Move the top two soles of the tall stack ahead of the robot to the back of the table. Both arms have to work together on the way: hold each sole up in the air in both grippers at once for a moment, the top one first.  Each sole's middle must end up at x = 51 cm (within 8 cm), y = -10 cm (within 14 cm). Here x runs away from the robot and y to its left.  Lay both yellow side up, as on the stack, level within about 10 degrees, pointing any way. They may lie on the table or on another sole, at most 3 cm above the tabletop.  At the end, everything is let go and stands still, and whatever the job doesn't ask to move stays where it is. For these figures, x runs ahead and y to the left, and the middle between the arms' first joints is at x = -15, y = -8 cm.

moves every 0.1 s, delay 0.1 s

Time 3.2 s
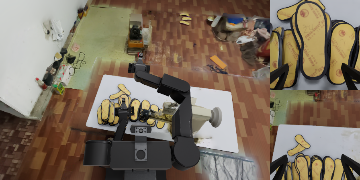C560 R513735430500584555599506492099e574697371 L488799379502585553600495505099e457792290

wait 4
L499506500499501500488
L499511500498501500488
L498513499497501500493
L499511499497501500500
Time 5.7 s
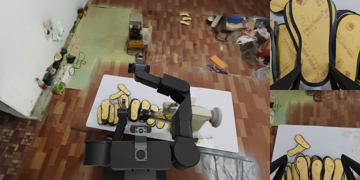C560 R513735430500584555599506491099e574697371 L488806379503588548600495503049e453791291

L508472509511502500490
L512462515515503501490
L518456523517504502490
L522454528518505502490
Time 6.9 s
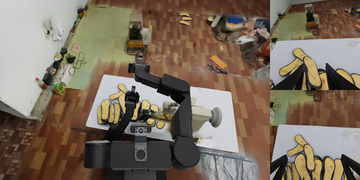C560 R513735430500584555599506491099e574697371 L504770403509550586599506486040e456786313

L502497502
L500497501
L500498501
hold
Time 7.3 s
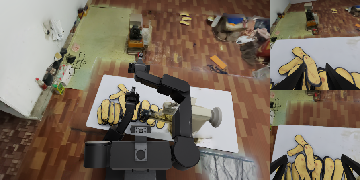C560 R513735430500584555599506491099e574697371 L504769403509549587599506486040e456786313

L499503501498499503505
L499509501495499506505
L499515502491500510512
L500519502489500512510
L499520504490499513515
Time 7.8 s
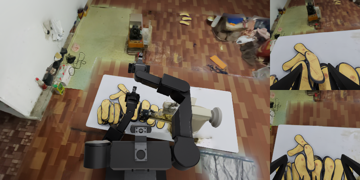C560 R513735430500584555599506491099e574697371 L503774404502559581598516485052e456785316

L498522503489499514511e497492517
L499524502488500514516e499492517
L496522504489500515511
L496525502488499514515
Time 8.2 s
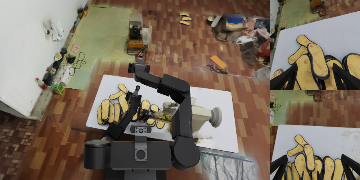C560 R513735430500584555599506491099e574697371 L502783405489571570593532482070e456782322

L498524502489499513510
L500517501493499508506
L503513500495499504507
L505512499496500503506e512503497
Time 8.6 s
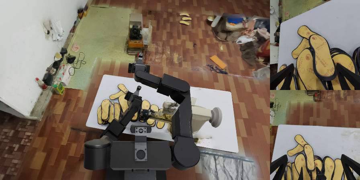C560 R513735430500584555599506491099e574697371 L500790405479576561589541479080e457780325

L505511500497500503500e513503496
L504511497496499501500
L501510498497499501500
L501510499497499501500
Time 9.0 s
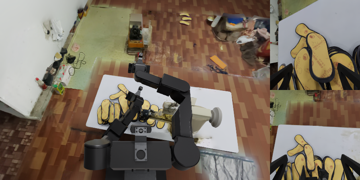C560 R513735430500584555599506491099e574697371 L502793405476578558587544477084e459780325

L502509498497499501500
L502509498497499502500
L502506498
L503504498e508503496
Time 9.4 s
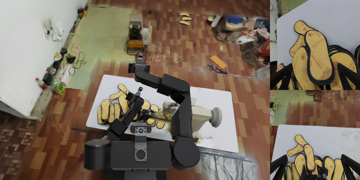C560 R513735430500584555599506491099e574697371 L501797405473579555586546476084e460780325

L504502498e508503495
L504501498
L502502498
L501502498
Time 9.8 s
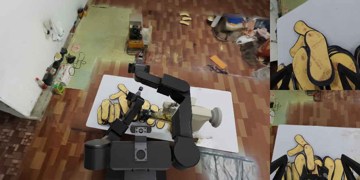C560 R513735430500584555599506491099e574697371 L502796406473579556586546476084e461781325

L501502498
L501502498
L501501498
hold
hold
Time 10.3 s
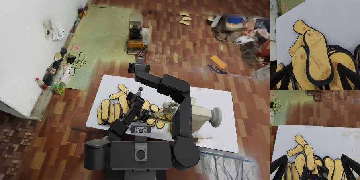C560 R513735430500584555599506491099e574697371 L502796405473579555586546476084e462781324

hold
L500507498499499500494
L500512497498498500494
L499516495496498500495
L499513496497499500500
L498510498
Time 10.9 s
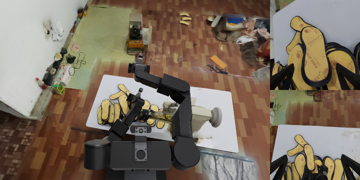C560 R513735430500584555599506491099e574697371 L502801404472581552586545477079e463781323

L499508498498499500500
L498508499498499501492
L498508500498499500492
L497508500
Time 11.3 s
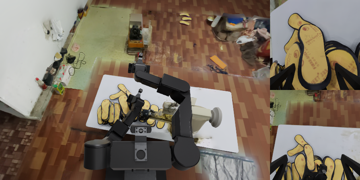C560 R513735430500584555599506491099e574697371 L501803404471581551586545476072e463782322

L498505501
L498503500
L499502500
hold
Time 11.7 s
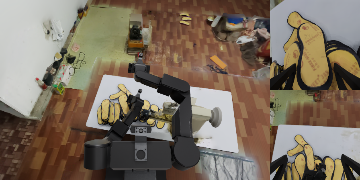C560 R513735430500584555599506491099e574697371 L501804404471581550586545477070e463782322

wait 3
L498502500499500500494
L498503499499500500494
L498502500500500500489
L499501500500500500492
hold
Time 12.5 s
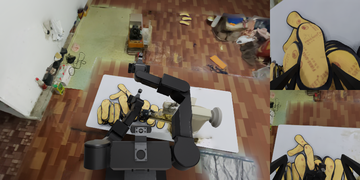C560 R513735430500584555599506491099e574697371 L501805404471582550586545477057e463782322

hold
hold
hold
L500500499500500500484
L499500500500500500484
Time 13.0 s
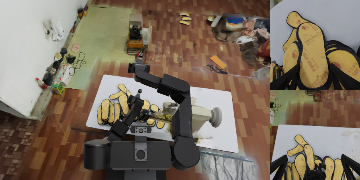C560 R513735430500584555599506491099e574697371 L501805404471582550586545477050e463782322

L499500500500500500491
L499500500500500500492
L500500500500500500492
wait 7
L500493501504501499490
L500486502507502497490
